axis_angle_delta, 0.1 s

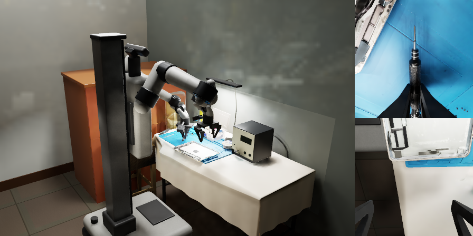R 309 -182 145, 1 -1 -100, 100 0 1, 89. L 394 138 16, -2 -2 -100, -60 80 0, 11. Camera -731 -1366 832, 54 77 -34, 81 -58 0

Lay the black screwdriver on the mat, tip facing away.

right gripper: 8.9
left position: -0.1 -0.3 2.0; rotation: -0.70 0.29 0.65 7.1; gripper: 0.5
